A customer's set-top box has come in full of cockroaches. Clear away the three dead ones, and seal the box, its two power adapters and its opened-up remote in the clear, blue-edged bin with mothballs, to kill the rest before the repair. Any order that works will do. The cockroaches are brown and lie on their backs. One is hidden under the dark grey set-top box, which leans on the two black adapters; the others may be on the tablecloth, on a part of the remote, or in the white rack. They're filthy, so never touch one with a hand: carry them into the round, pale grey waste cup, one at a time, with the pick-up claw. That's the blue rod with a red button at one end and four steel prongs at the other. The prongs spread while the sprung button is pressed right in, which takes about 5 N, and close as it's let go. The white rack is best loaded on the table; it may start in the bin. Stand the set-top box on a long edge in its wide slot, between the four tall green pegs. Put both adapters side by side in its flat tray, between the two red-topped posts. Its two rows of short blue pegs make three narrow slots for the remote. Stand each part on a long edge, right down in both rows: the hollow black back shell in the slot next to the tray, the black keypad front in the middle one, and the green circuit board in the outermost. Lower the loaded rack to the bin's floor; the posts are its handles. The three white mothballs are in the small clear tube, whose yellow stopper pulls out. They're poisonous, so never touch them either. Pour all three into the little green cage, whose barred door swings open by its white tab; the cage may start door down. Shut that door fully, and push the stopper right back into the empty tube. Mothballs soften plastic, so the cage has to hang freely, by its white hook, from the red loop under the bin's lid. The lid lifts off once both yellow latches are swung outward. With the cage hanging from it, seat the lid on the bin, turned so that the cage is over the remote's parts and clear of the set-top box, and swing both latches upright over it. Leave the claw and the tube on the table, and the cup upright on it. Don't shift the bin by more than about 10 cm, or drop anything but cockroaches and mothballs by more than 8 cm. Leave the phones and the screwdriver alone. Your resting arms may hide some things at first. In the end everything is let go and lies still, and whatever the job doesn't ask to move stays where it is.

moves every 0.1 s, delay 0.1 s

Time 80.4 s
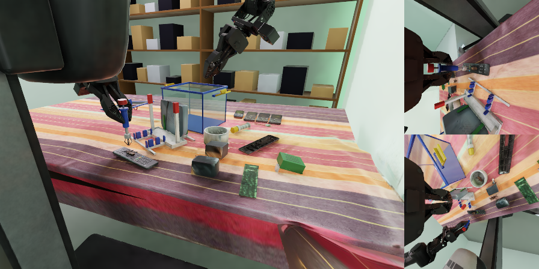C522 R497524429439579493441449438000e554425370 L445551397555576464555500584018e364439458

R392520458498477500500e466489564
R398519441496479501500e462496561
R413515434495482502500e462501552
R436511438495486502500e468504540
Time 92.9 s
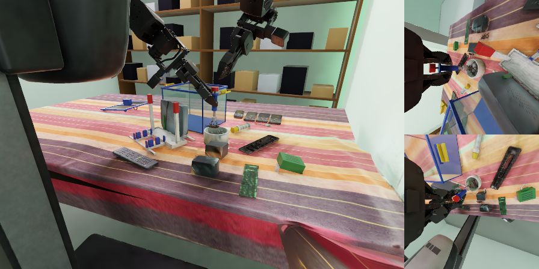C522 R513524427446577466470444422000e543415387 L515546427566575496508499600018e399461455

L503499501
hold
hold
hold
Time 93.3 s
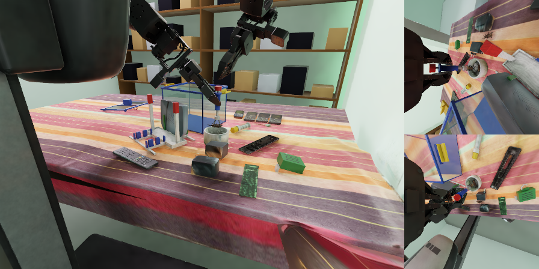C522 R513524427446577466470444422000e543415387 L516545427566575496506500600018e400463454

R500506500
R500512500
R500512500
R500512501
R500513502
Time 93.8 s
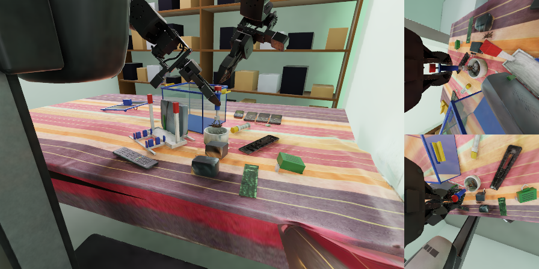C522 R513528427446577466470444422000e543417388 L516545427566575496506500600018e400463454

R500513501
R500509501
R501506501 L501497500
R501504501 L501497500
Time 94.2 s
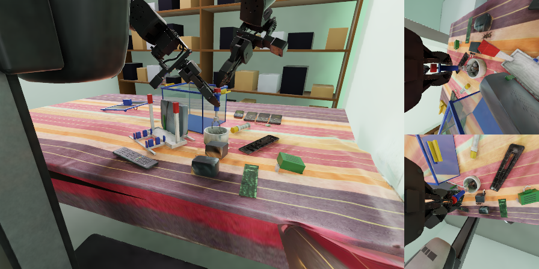C522 R513531427445576466471444423000e543419389 L516546427566575496506500600018e400463454

R501502501 L502497500
R501502501 L502497500
R501501501 L502497500
L502497500
R501495501 L502497500
R501489501 L502497500
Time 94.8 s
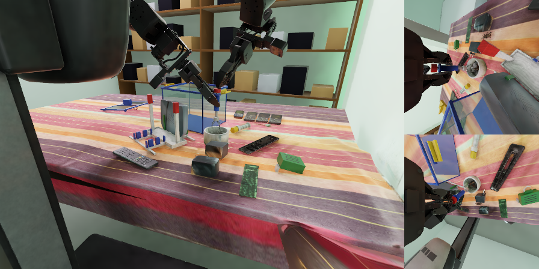C522 R513530427445576466471444422000e543419389 L516546427566575496506500600018e400463454

R501486500 L501498500
R501485500
R500485500 L499502499
R500485501 L498503499
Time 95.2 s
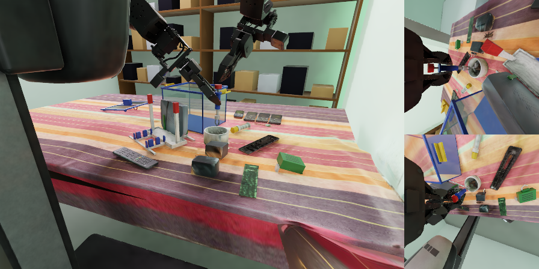C522 R513525427446577466471444422000e543416387 L516545427566575496506500600018e400463454

R500490500 L498503499
R500496501 L498503499
L498503499
L498503499
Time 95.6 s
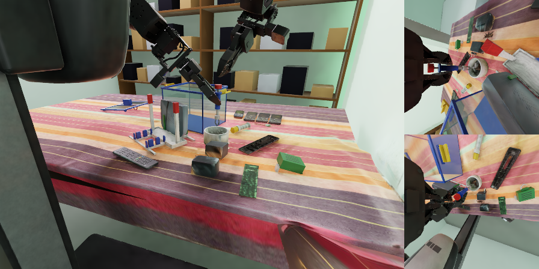C522 R513522427446577466470445422000e543414386 L516545427566575496506500600018e400463454

L498502499
L499502499
L499502500
L499502500
L499502500
L499502500
L499502500
L499502500
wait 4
L494501486498504500490e495506500
L480502454494513497490e480521501
L469499431490518494490e467532500
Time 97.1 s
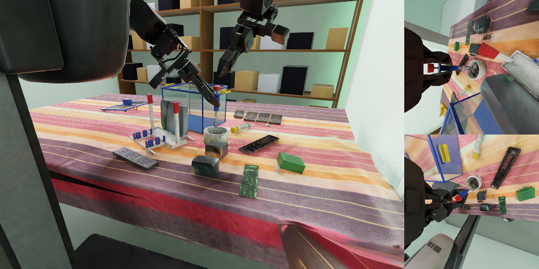C522 R513522427446577466470444422000e543414386 L514546423566574491511502599018e398465454

L471497442491515495490e470528499
L486496473495507498490e485514499
L498496495
L501497501
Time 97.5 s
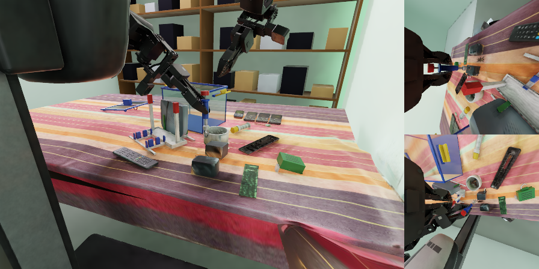C522 R513522427446577466470444422000e543414386 L506546405567570474528509596018e390473453

L500498501
L500498501
hold
hold
L496509485503503501490e507504497
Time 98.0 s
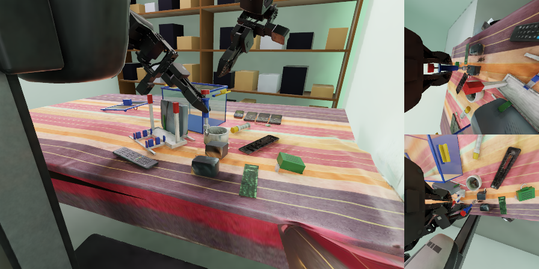C522 R513522427446577466470444422000e543414386 L506545405567570474528510596018e390474453

L489525459510510504490e522512490
L486528447511513505490e528514486
L492514464505508502490e517508491
L499504490
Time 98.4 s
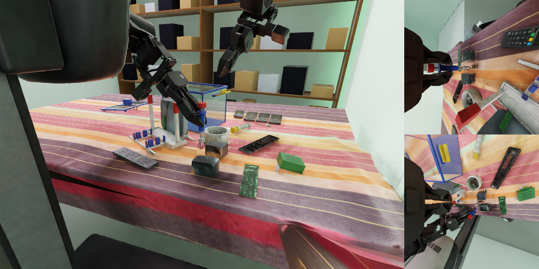C522 R513522427446577466470444422000e543414386 L503553392561575475538501593018e396477451

hold
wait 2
R499501498e500498499
R495505493501500498500e498494498
R490511486503499495500e496488496
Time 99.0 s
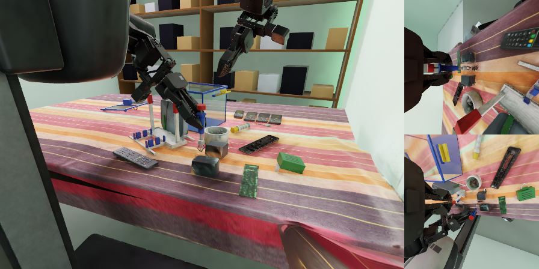C522 R513523427446577466470445422000e542413386 L503553391561575475538500592018e397477450

R485514479504498493500e493482494
R484515471504498492500e491479492
R484515464504498492500e489477490
R484514459505499491500e488475488
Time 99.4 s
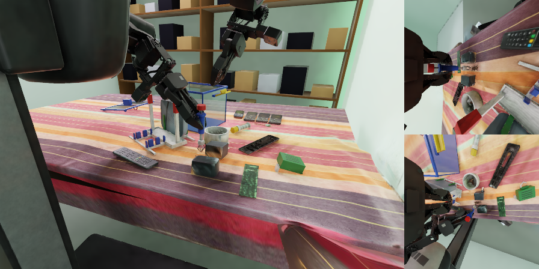C522 R508529418455584471466454418000e540407384 L503553391561575475539500592018e397477450

R485512456505500491500e488475486
R487508454505500492500e488476485
R489505457504501493500e488479485
R490502463504502494500e489482487
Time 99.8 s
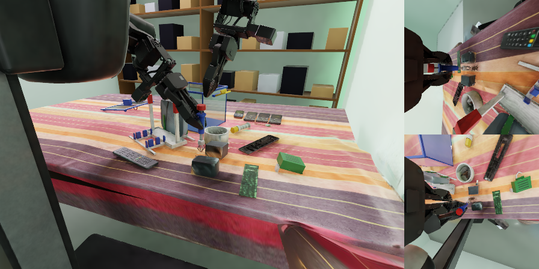C522 R503535402466592478461465415000e535398379 L503553391561575475539500592018e397477450

R492500471503501495500e492486489
R495499481e495492493
R498499493e498496497
hold
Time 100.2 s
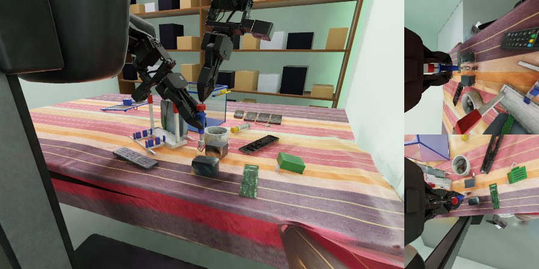C522 R500535392471594481458470415000e532393375 L503553391561575475539500592018e397477450

hold
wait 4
R500502499
R501504499
R500505499
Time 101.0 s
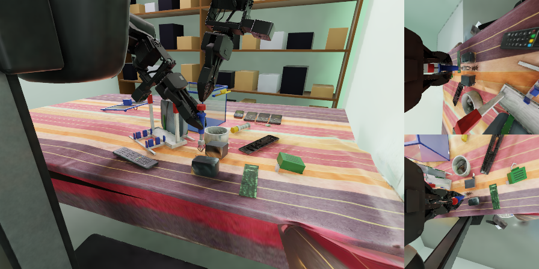C522 R500535392471594482458470414000e532393376 L503553391561575475539500592018e397477450

R500505499
R500505500
R499506501
R499506501
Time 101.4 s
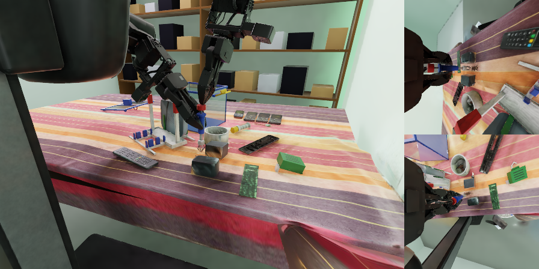C522 R500537392471594481458470414000e533395377 L502554391561575475539500592018e397477450

R500506500
R500505500 L501498500
R500505500 L501498500
R500504500
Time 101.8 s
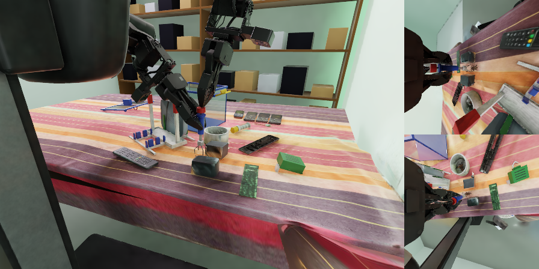C522 R500539392471594482458470414000e534396378 L502554391561576475538500592018e397477450

R500502500
hold
R500499500
R500498500
hold
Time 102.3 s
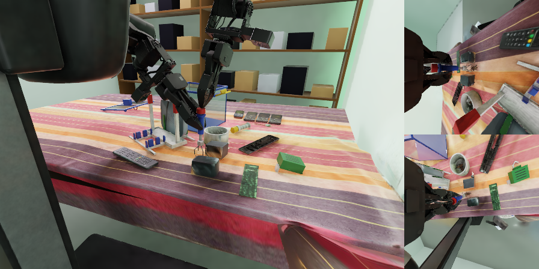C522 R500539392471594482458470414000e534396379 L502554391561576475538500592018e397477450

hold
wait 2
R500506500 L499506499
R500512500 L499512500
R501513500 L500513500
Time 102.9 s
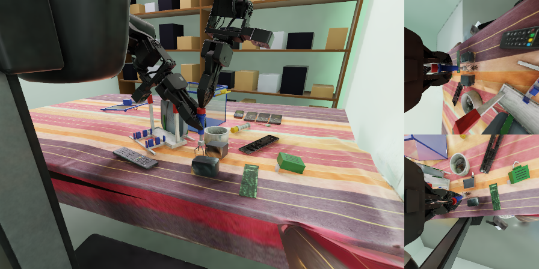C522 R500540392471594481458470414000e534397379 L502555391561575475539500592018e397477450

R501513500 L500513500
R501515500 L500515500e497515493
R501510499 L500511499e496514494
R500507500 L499507499
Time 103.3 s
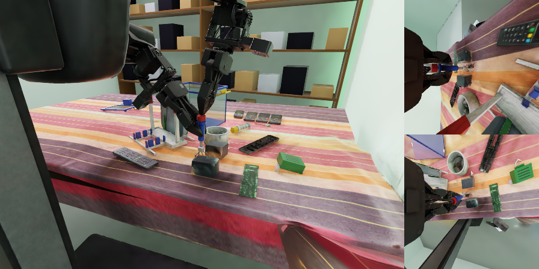C522 R500545392471594481458470415000e536401383 L503560391561575475539499592018e396481448

R501506501 L500506501
R501501501 L500505501
R501494501 L500503500
R501491500 Le497509496
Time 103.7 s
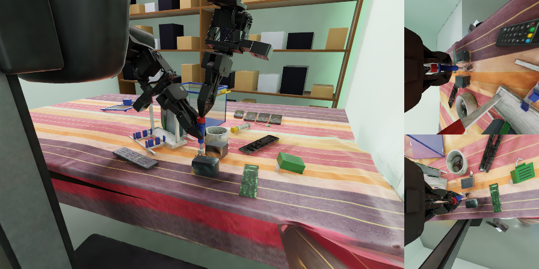C522 R500546392471594481458470414000e536402383 L503561391561575475539500592018e396483447

R500489500 L499502500e496510495
R500490500 L496502499
R500492501 L496502500
R501489500 L496498501
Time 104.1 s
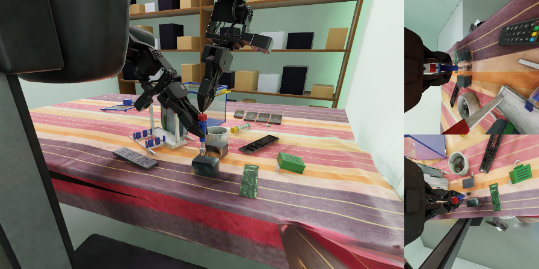C522 R500542392471594482458470414000e535399380 L504559391562574474539500592018e395485447

R501486500 L496495501
R501485501 L497492502
R500485501 L497492502
R500487501 L497493502e498503499
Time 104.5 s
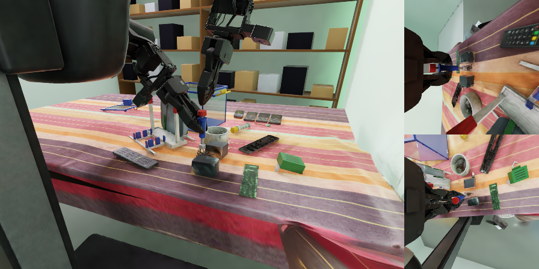C522 R500537392471594481458470414000e533395377 L503556391562574474539500592018e395484447

R501486501 L497493502e497504498
R501485500 L497492501
R501485501 L497492501
R501485501 L497492502
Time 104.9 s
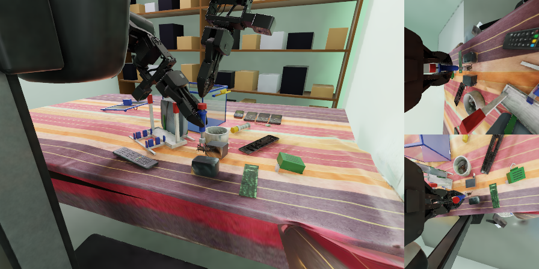C522 R500530392471594481458470414000e530390371 L503550391562574474539500592018e395483447

R501487501 L497493502
R501487500 L497493502
R500486500 L497493502
R500485501 L498492502
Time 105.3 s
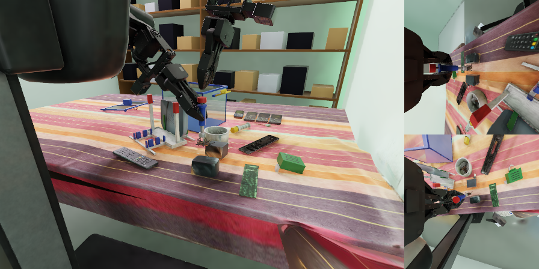C522 R500526392471594481458470414000e528387367 L503546391562575474539500592018e395482448

R501484501 L498492502
R501486501 L497493501
R501493501 L497498500
R500498500 L498502500
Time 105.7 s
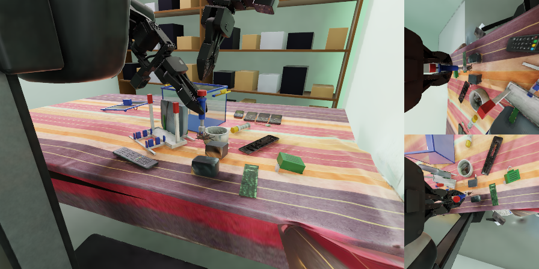C522 R500520392471594482458470414000e525384363 L503542391562574474538500592018e395480449

L497504501
L497504501
L497505501
L497505501
L497505501
L497505501
L497505501
L498504500
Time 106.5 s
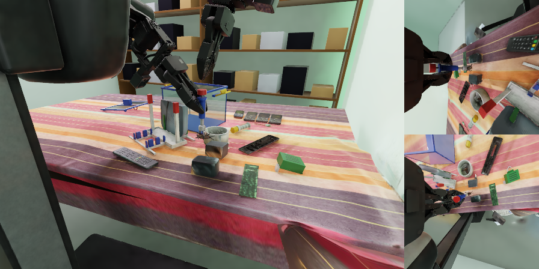C522 R500520392471594482458470414000e525383362 L503542391562575475538500592018e395480449

L498503500
L499502499
L499502499
L499502499
L499502500
L499502500
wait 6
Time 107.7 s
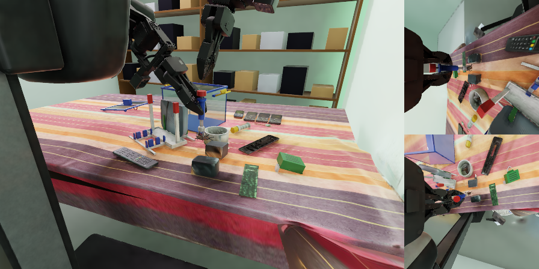C522 R500520392471594482458470414000e525383362 L503543391561575475538500592018e396480449

L504501507499496500490e500498501
L516502528499486499490e501493503
L527504559499474499490e501487506
L528507583500467500490e501483507
L520507588502467500490e501484507
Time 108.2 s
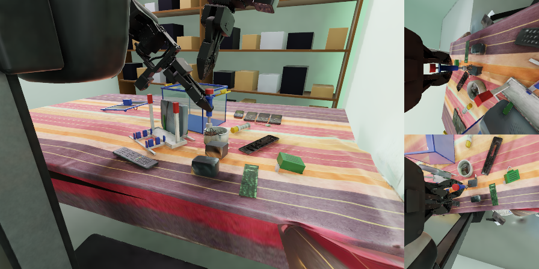C522 R500520392471594482458470414000e525383362 L510544406566574489514502599018e396477450

L509505566503477500490e500488505
L502503530501490501490e500494502
L500501509
L500499502
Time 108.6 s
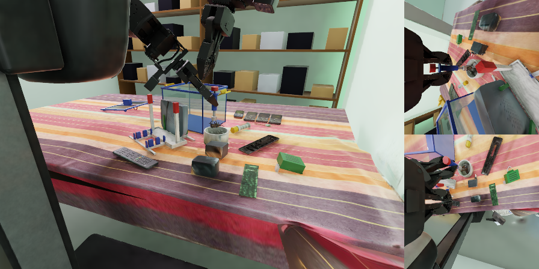C522 R500520392471594482458470414000e525383362 L513546427566575508487501599018e396473452

L501498501
L501498501
L501498501
L501498501
L501498501
L501498501
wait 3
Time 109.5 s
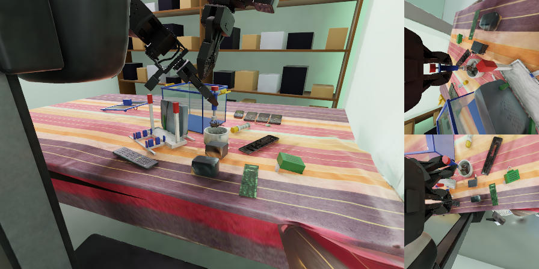C522 R500520392471594482458470414000e525384363 L514545427566575508487500599018e396473452

R503500505e501501502
R509502518500499499500e505505511
R516504535e509512522
R519506548500498499500e513518530
R519508556e515523533
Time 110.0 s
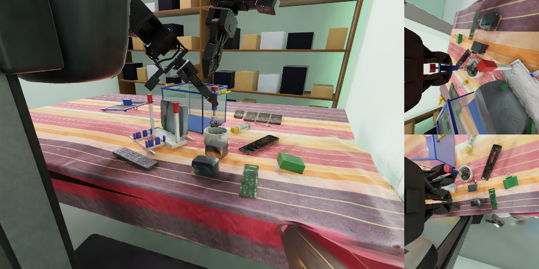C522 R506521403473594481458470414000e528388369 L514545427566575508487500599018e396473452

R514508558e515526533
R510508553501501501500e514526529
R507507543501502502500e511522522
R504505526e507515514
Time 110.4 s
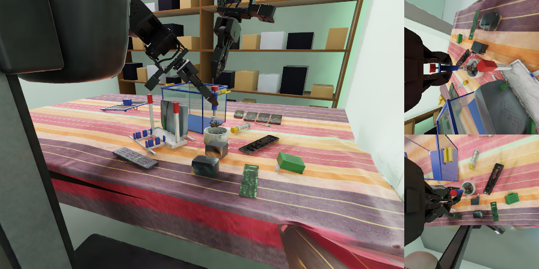C522 R510523422473594481458471414000e532395379 L514545427566575508487500599018e396473452

R502503511e503507506
R500501503
hold
hold
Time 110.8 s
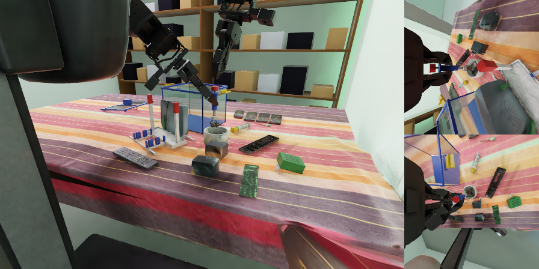C522 R511524427472594482457471414000e533398382 L514545427566575508487500599018e396473452

hold
R500507500
R500513500
R499512499
R499511500
R500511501
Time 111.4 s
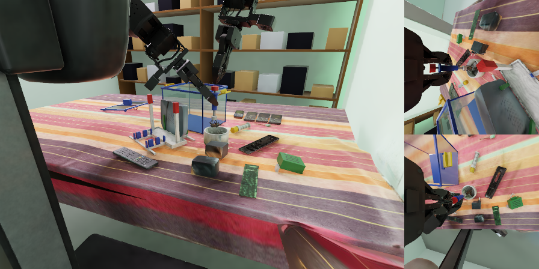C522 R511528427472594481457470415000e534400384 L514545427566575508487500599018e396473452

R500512500
R500508500
R500505500
R501503500
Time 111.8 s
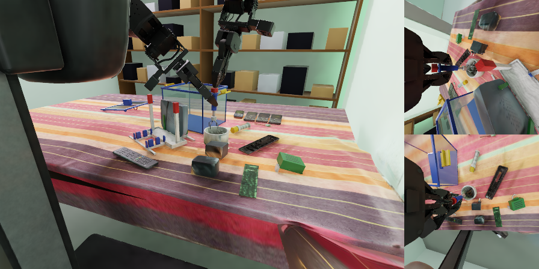C522 R511531427471594481458470414000e535402386 L513546427566575508487500599018e396473452

R501502500
L501498499
R501501500 L501498499
R501500500 L501498499
R501494500 L501498499
R501489500
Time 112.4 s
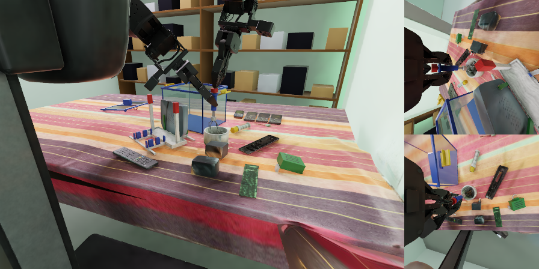C522 R511531427471594481458470414000e535402386 L513546427566575508487500599018e396473452

R501486500
R501485499
R500485499 L499502501
R500485500 L498503501
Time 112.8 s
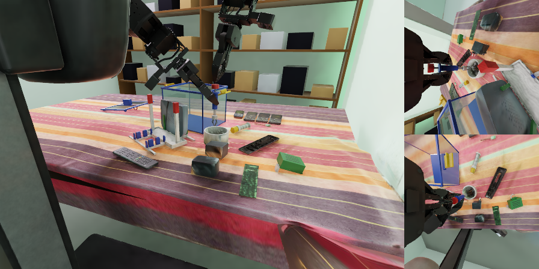C522 R511526427472594481458470414000e534399383 L514545427567574508487501599018e396473452

R500489500 L498503501
R501495500 L498503501
L498503501
L498503500
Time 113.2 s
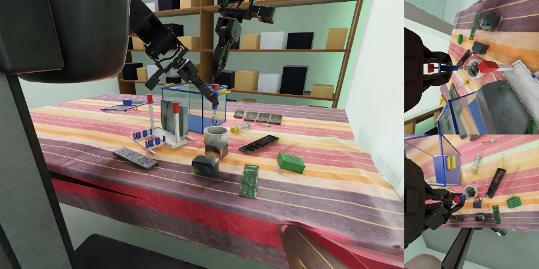C522 R511522427472594482458471414000e533397381 L514545427567574508487501599018e396473452

L498502501
L499502501
L499502501
L499502500
L498502500
L498502500
L499502500
L499502500
L499502500
L498502500
L494502497500501502490e499498501
L484501490498504505490e498490504
L469498481495507510490e495480508
L455494474494510514490e494472510
L446489470493512516490e493467511
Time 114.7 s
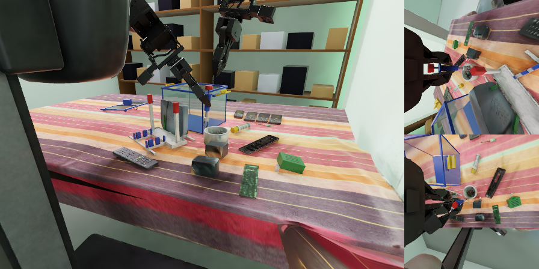C522 R511522427472594482458471414000e533397381 L505545421558581499494505600018e395468454

L440486469493512517490e492465509
L441484473494511516490e492468507
L450486478495509513490e493474505
L468490487497506508490e495483503
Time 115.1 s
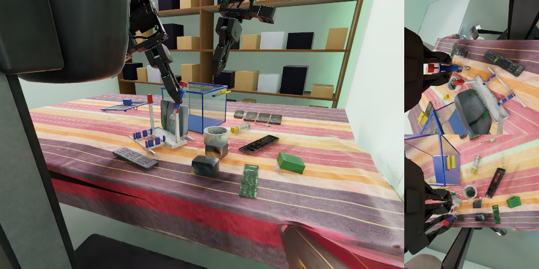C522 R511522427472594482458471414000e533397381 L482539408537591482507516598018e392456457

L486496496499502503490e497492501
L496500500
hold
hold
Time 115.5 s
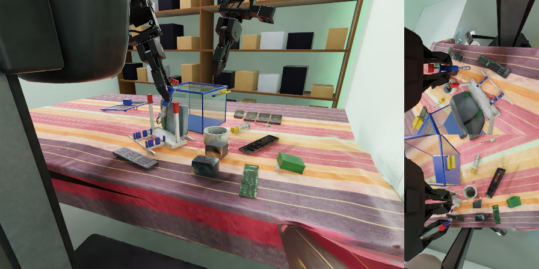C522 R511522427472594482458471414000e533397381 L476538406532592479510518598018e391452458

hold
L495504502499499502490e498501500
L482514507496495507490e492502501
L464527515492489513490e484504503
L446538521489482520490e475506503
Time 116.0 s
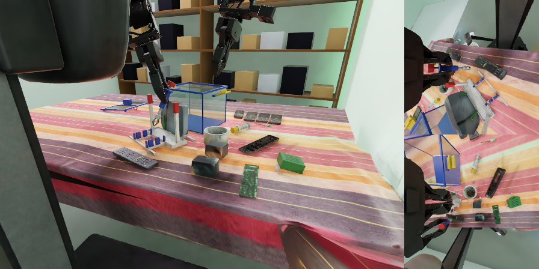C522 R511522427472594482458471414000e533397381 L472541407528593476504523597018e389453458

L432543523485476524490e469508503
L421545521482471527490e462510502
L413543518479467528490e457510500
L411538514478463528490e454510497
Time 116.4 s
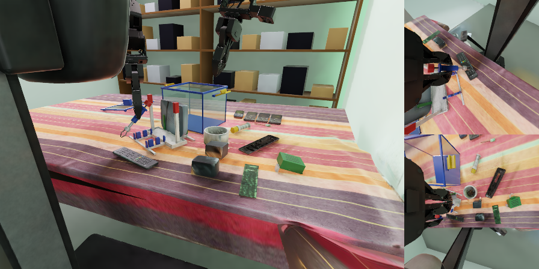C522 R511522427472594482458471414000e533397381 L445556414508591460461540583018e376455459

L412534512478459528490e450510494
L415530509479456526490e449509490
L419527509481455524490e449508487
L423525510484456522490e451506484
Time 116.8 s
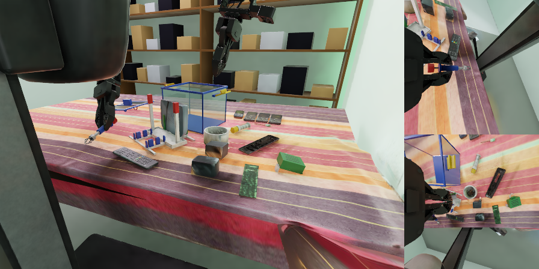C522 R511522427472594482458471414000e533397381 L413568417509576436412536530018e357459456

L428523510487458520490e455505482
L431521509489461517490e459504481
L437519507492466515490e465503481
L445516506494473513490e472502483
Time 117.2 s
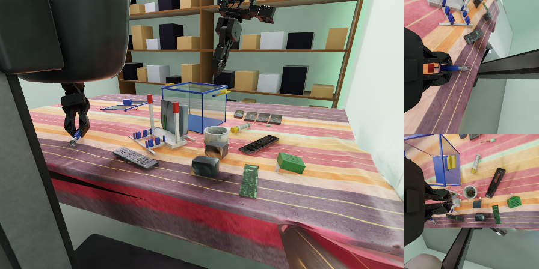C522 R511522427472594482458471414000e533397381 L387576422530569434405513470018e340461449

L458511504496480509490e480501487
L473507502498488505490e488500492
L488503499499495503490e495499496
L498501498
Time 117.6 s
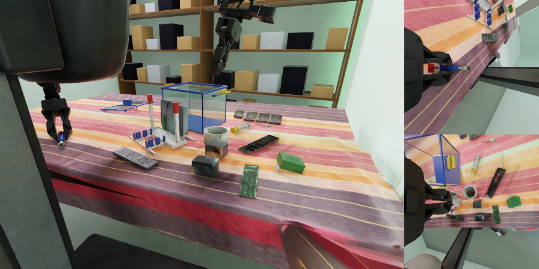C522 R511522427472594482458471414000e533397381 L373580424538569439415501447018e333461445

L500500499
hold
hold
R500500500500500500540 L500501500
R500500500500500500540 L500502500
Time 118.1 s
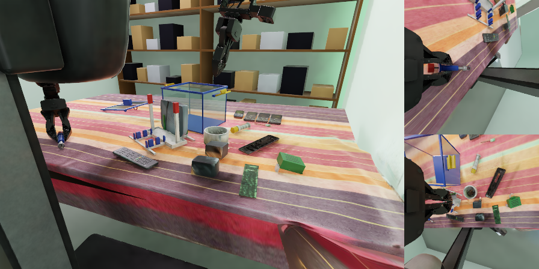C522 R511522427472594482458471414006e533397381 L372580423538570439415500447018e333461445

R500500500500500500540 L500503499
R500500500500500500533 L501503500
R500500500500500500521 L501501500500501499523
R500500500500500500512 L501501500500501499523
